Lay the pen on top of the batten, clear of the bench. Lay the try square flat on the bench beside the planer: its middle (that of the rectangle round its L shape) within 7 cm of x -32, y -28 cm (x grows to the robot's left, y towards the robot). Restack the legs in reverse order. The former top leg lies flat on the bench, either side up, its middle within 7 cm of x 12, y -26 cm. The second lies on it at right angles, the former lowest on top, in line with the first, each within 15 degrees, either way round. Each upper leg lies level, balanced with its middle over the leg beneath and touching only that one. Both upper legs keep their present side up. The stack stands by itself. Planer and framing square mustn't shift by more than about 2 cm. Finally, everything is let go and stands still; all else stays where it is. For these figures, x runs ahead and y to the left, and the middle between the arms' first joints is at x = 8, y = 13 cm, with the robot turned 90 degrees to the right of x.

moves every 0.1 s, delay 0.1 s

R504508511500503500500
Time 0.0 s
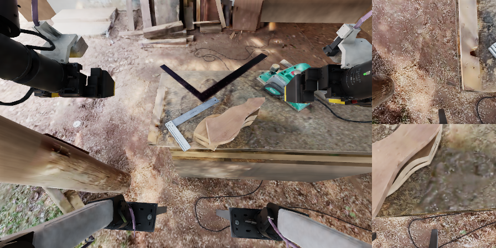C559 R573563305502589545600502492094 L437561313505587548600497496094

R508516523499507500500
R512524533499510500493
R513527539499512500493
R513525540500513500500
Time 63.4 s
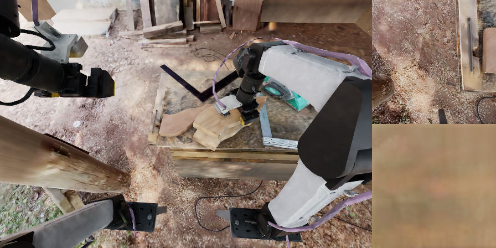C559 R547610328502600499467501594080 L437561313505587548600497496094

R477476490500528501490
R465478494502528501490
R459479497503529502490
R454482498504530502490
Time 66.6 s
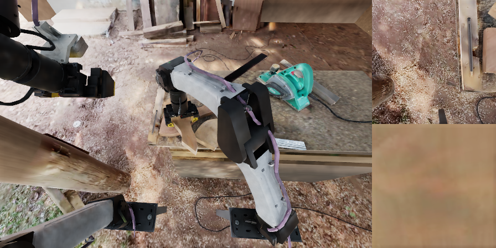C559 R492621325504600493598498522080 L437561313505587548600497496094

R488489506507500504490
R489488506506499504490
R489488506506498504490
R491488506506498504490
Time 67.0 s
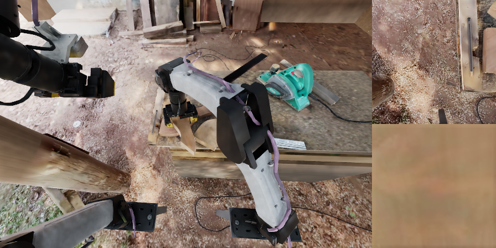C559 R491622325503600494598498521080 L437561313505587548600497496094

R493488505505499503490
R496488505504499503490
R498488504504500502490
R499489503503500502490
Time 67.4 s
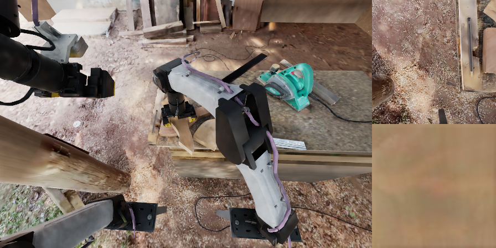C559 R489622326502600496598499522080 L437561313505587548600497496094

R499489503503500502490
R500490502
R500494502
R500498501
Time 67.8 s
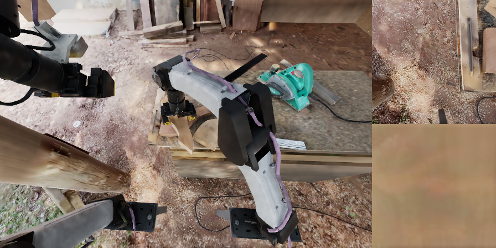C559 R489619326500600498598500522080 L437561313505587548600497496094

R501502501
R501502501
R501502501
R501502501
R501502501
R501502501
R501502501
R501502501
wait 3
R500508500
R500512500
R500516499
R502516498
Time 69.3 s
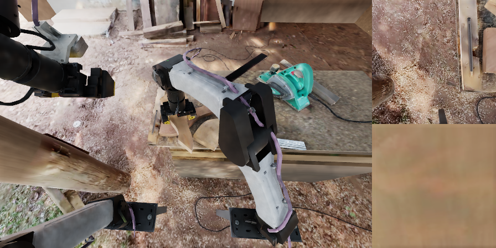C559 R489619327499600499598501522080 L437561313505587548600497496094

R502516496
R502516497
R502517497
R503518497
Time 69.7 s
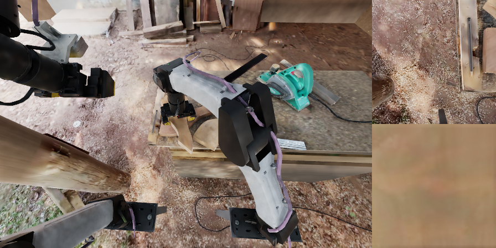C559 R488622327499600500598501522080 L437561313505587548600497496094

R503518496
R503516496
R503513496
R503510497
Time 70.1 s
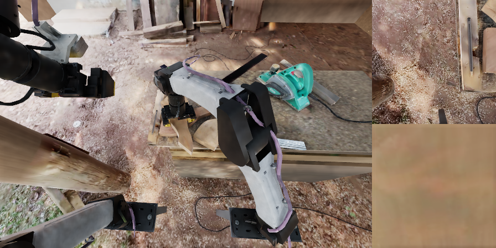C559 R488624327499600500598501522080 L437561313505587548600497496094

R503510496
R503510495498500498490
R504510495498500498490
R504508495498500498490
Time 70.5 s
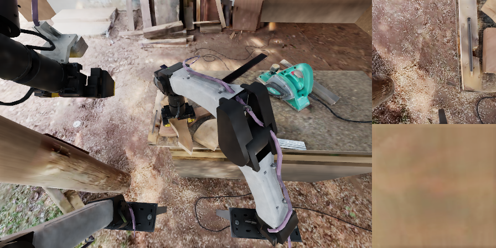C559 R488625327499600500598501522080 L437561313505587548600497496094

R502505497
R502505497
R502504497498500499515
R502504497498500499515
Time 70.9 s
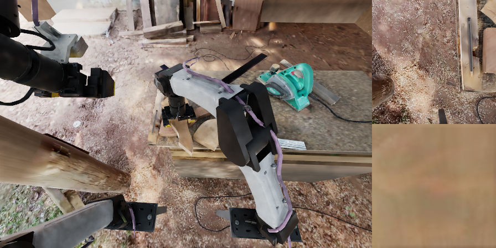C559 R489625327500600500598501522080 L437561313505587548600497496094

R502504498498500499514
R501504497
R501503497
R501503497
R500491498499500500500
R500479499500500500500
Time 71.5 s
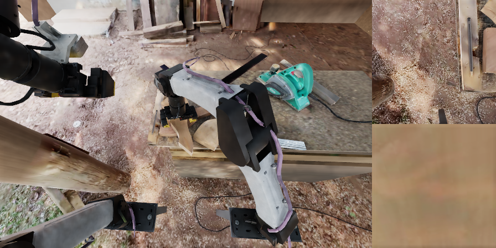C559 R489625327500600500598500522093 L437561313505587548600497496094

R499463500502500500500
R497450503503500501500
R500454501503493501500
R503464497502486500500
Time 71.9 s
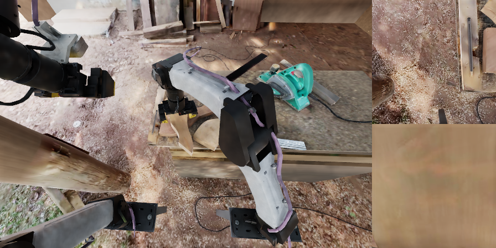C559 R488616329498600503598501522093 L437561313505587548600497496094

R508480493500480498500
R509482494502475499500
R510480498504473501500
R511480499505471503500
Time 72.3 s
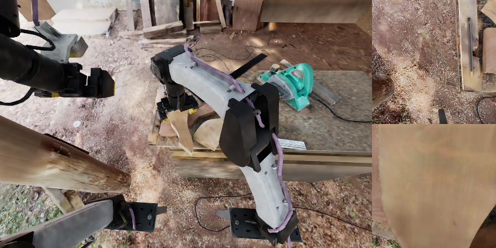C559 R489611327499600502592500539093 L437561313505587548600497496094

R512482502506470504500
R512485504506470505500
R512488505505470506500
R510488504505470506500
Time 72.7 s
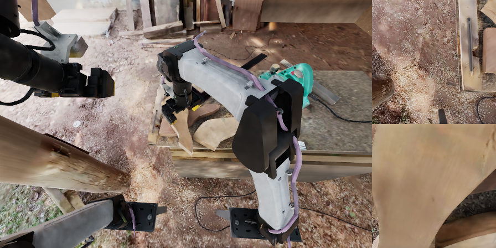C559 R495608326498600504579499561093 L437561313505587548600497496094

R511489504505469507500
R511489503505469507500
R512488502505469508500
R513488502504469508500
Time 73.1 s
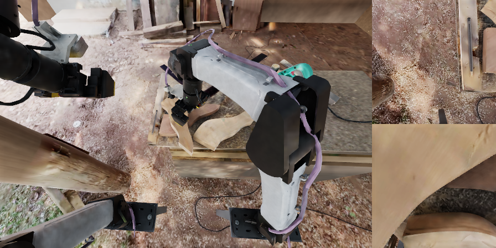C559 R501608327495600504560500580093 L437561313505587548600497496094

R515489501504468508500
R516490501503468508500
R519491500503468508500
R521491499503468509500
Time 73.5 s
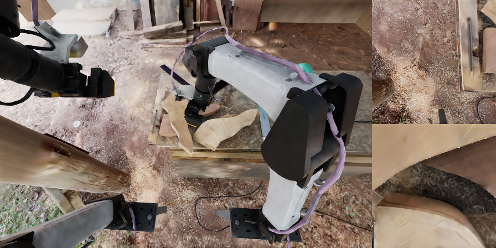C559 R509607327490599503536501593093 L437561313505587548600497496094

R526491497502468509500
R530491497502467509500
R533493496502468508500
R536495492500468508500
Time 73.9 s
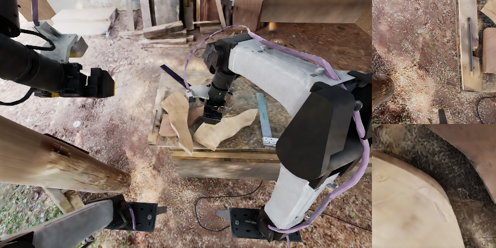C559 R520606328485599500511501599093 L437561313505587548600497496094

R524496490500474507500
R523498491499475507500
R522499490499477507500
R523500490499478507500
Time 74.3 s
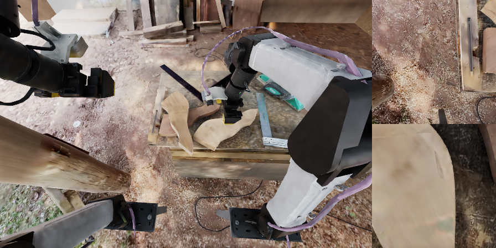C559 R532607328482598497488501599093 L437561313505587548600497496094

R516500490498484506500
R512501491498486505500
R508501491498487505500
R507503491497488505500
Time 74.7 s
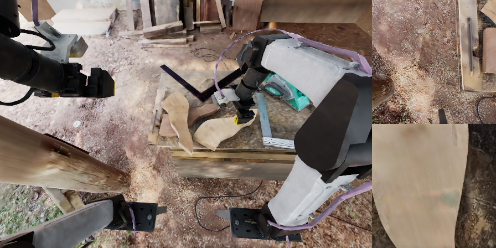C559 R540608328481598495474500597093 L437561313505587548600497496094

R507504491497490505500
R507504492496493504500
R504505491496493504500
R503505492496494504500
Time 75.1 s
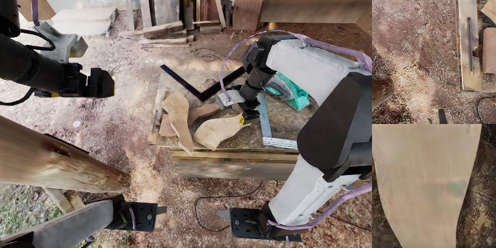C559 R544608328480598494466499594093 L437561313505587548600497496094

R503506492495494504500
R504506492495495504500
R501505492495496504500
R498505492495497504500
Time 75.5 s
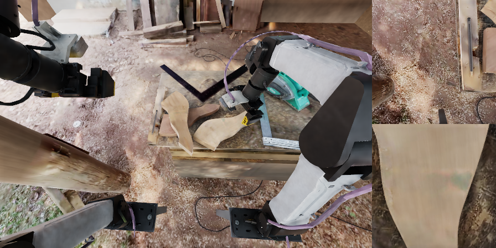C559 R546609328480598494462498593093 L437561313505587548600497496094

R496505492495498504500
R495505492494498504500
R495505492494499504500
R495505492494499504500
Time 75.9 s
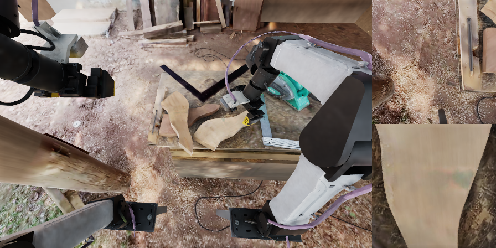C559 R546609327480598493460498592093 L437561313505587548600497496094

R496504494496500503500
R497501496497500502500
R498500497
hold
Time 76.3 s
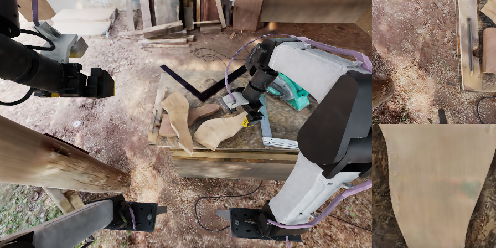C559 R545610326477597489460501592093 L437561313505587548600497496094

hold
hold
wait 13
R502515502
R504529503
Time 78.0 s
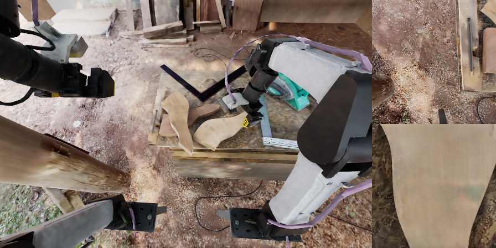C559 R545610325477597488460502592093 L437561313505587548600497496094

R504531502
R504534502
R503530505
R502529505503500500500
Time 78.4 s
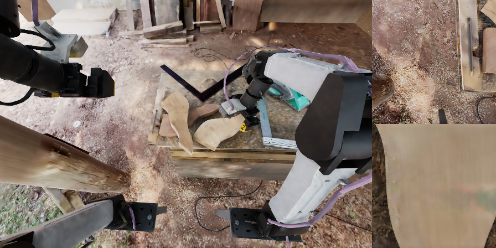C559 R546619325477596486461504592093 L437561313505587548600497496094

R502527505503500500500
R502522504
R501518504
R501515503
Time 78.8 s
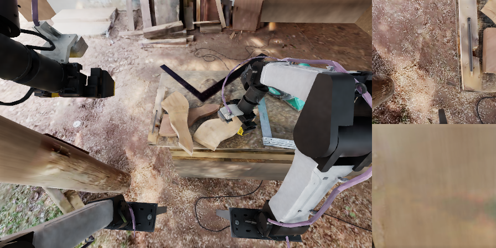C559 R546626325477596487461503592093 L437561313505587548600497496094

R501515502
R501515500
R501514500
R501514499
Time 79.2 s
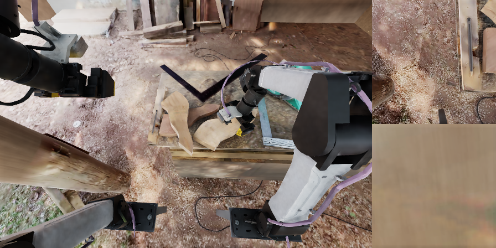C559 R546629326477597488461502592093 L437561313505587548600497496094

R501512499
R501509499
R501507499
R501505499
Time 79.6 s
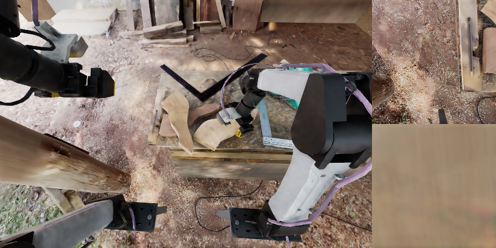C559 R546631326477597489461501592093 L437561313505587548600497496094

R501505498
R501505498
R501504498
R501502499
